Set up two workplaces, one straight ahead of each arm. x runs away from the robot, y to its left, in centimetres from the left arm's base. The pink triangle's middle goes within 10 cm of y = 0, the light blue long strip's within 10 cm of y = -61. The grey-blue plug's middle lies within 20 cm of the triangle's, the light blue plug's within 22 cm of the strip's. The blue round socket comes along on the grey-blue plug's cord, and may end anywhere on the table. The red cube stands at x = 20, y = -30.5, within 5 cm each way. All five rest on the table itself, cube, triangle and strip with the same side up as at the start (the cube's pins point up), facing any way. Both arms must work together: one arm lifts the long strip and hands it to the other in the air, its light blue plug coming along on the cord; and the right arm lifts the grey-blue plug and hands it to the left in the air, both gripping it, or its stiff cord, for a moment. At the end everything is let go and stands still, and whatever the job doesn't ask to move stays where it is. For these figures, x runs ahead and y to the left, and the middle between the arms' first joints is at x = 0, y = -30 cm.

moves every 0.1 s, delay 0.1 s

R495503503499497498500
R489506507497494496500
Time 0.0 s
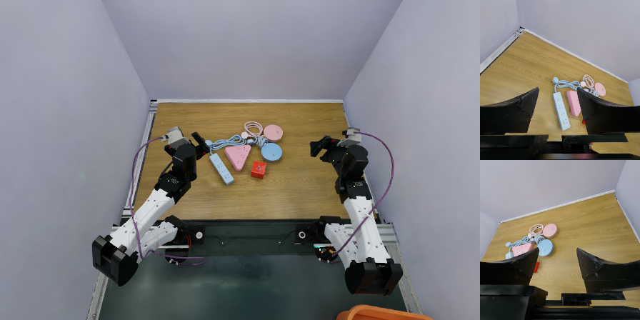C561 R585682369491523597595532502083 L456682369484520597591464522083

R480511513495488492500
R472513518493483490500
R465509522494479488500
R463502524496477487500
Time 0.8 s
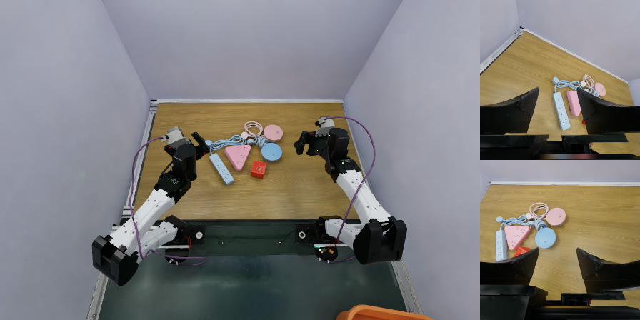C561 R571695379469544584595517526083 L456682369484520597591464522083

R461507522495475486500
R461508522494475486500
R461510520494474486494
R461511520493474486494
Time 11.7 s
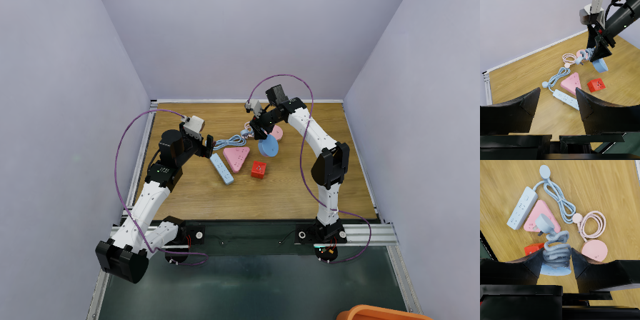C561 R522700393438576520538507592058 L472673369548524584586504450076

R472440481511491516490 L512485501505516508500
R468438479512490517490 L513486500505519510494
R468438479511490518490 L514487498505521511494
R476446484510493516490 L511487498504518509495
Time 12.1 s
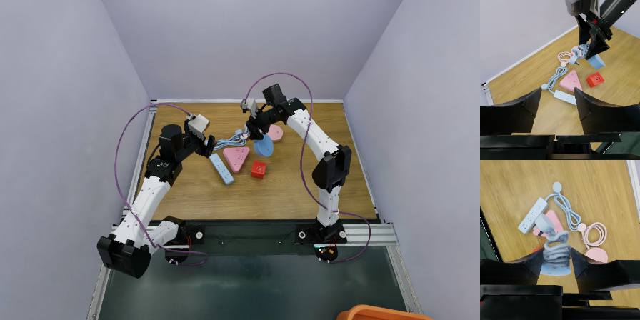C561 R515694389432571518531506595058 L475672370558528577577512438069

R479449486509494515490 L513487498505520509494
R483451487509495514490 L514489496504522510494
R487454490509496513490 L517490498504524512492
R490456492509496512490 L519491499504525512495
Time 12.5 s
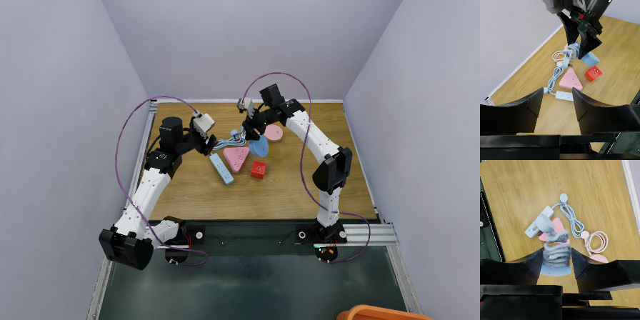C561 R510690386428567517527506596058 L479671370568533566564520425061

R492457493508496511490 L518497500504521510500
R494458495508497510490 L517500499503517508500
R494459495508497510490 L515500499503513505500
R494459495508497510490 L514496500503511503500
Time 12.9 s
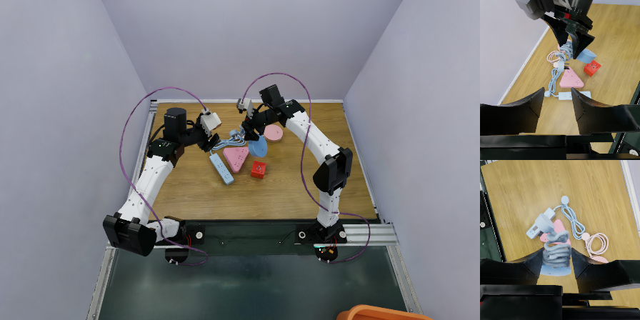C561 R509690385427566516527506596058 L482672372574539555548526416057

R494459495508497510490 L513493500503509502500
R494459495508497510490 L513492501503508501500
R495459495508497510490 L513492501503508501500
R494459495508497510490 L512493501503507501500
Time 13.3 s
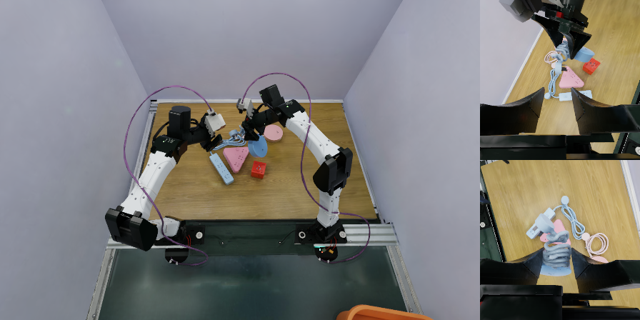C561 R509689385427566516526506596058 L485674373576542550542528414057

R495461496508498509490 L509492501502506500500
R496465497508498508490 L507491499502505500500
R496468497507498507490 L505489499502504499500
R496470497506498507490 L505489498502504499500
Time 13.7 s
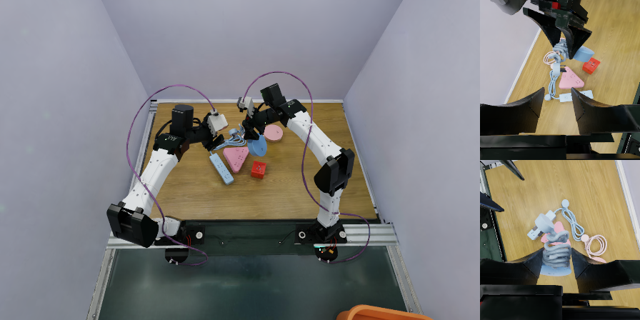C561 R509687385425564517526505597058 L487674373576543548539529413057

R496470497506498507490 L505489498502503498500
R496470497506498507490 L505490498502503498500
R497470497506498507490 L505490498502503498500
R497470497506498507490 L505490499502503498500
R497471498506498506490 L505490498502503498500
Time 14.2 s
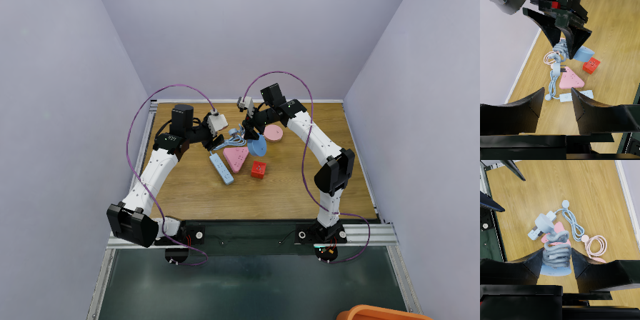C561 R508686384424563516525505597058 L487674373576543548539530413057

R497474499506499506490 L505490498502503498500
R497477500506499505490 L505490498502503498500
R497477500506499505490 L505490499502503498500
R498478499505499505490 L505490498502503498500
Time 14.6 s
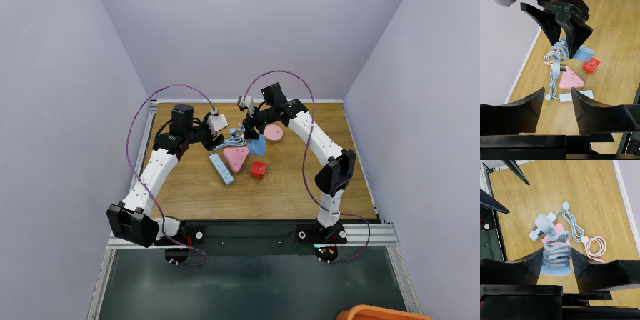C561 R508685384424562517525504597058 L487674373576543548539530413057

R498478499505499505490 L505490499502503498500
R498478499505499505490 L504490499502503499500
R498478499505499505490 L504490499502503499500
R498478499505499504490 L504491499502503499500
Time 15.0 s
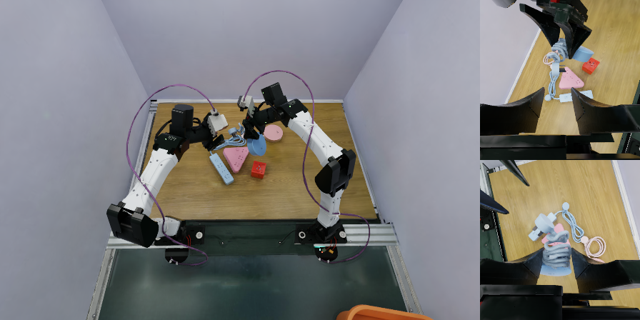C561 R508685384423562517525504597058 L487674373577543548538530412057

R498479499505499504490 L504492499501502499500
R498480499505499504490 L504494499
R498482500504499504490 L504494499
R498483500504499504490 L503494499
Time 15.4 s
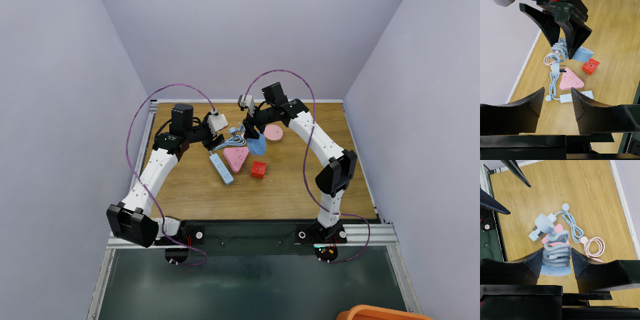C561 R508683384423561517524503597058 L487673373577542548538530412057

R498484500504499503490 L503494500
R498484500504500503490 L502494500
R498485500504500503490 L502494500
R498485500504500503490 L502494500
R498485501504500503490 L502494500
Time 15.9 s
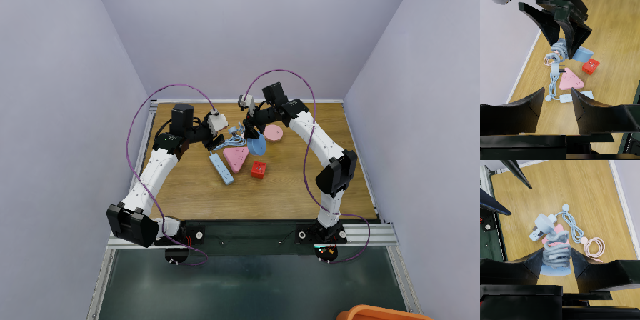C561 R508683384423561517524503597058 L487673373577542548538530412057

R498486500504500503490 L502494500
R498487500503499503490 L502494500
R498487500503499503490 L502496499
R499488500503499502490 L501499499
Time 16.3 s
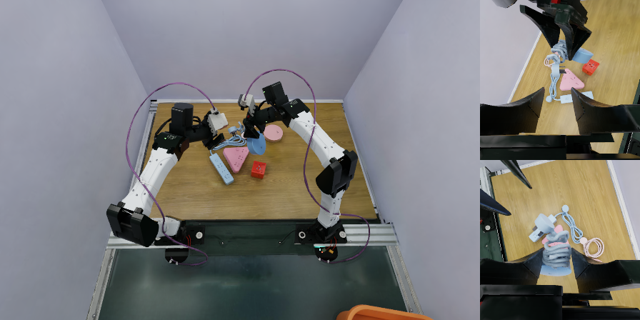C561 R508682384422560518524503597058 L488672373578541548537530412057

R499488500503499502490
R499488500503499502490
R499488500503500502490 L508504504499500499500
R499488500503500502490 L514506508498500498500
R499488500503499502490 L521509513497499498500
R499488500503499502490 L521507517497498497500
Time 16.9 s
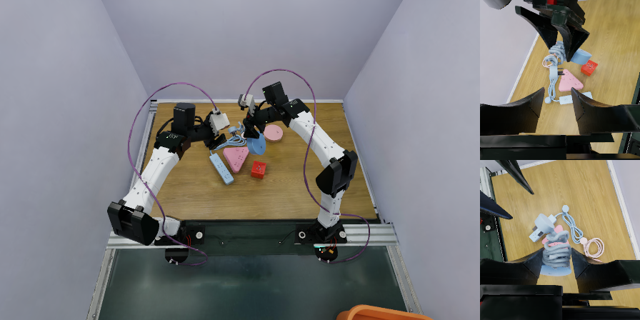C561 R508682384422560518524503597058 L490674373579542545535528411057

R499488500503500502490 L516501517499496497500
R499488500503500502490 L512496517501495497500
R499488500503499502490 L510494515502494497500
R499488500503499502490 L509494515502495497500
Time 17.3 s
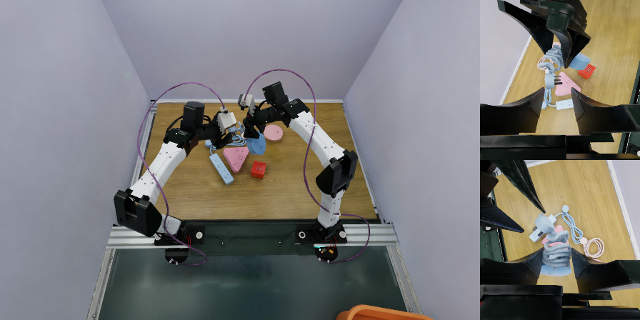C561 R508682384422560518524503597058 L496677376580544542535524409057

R499488500503500502490 L506495513502495498500
R499488500503499502490 L504496513502495498500
R499488500503499502490 L505496512503495498500
R499488500503499502490 L505495511503496498500
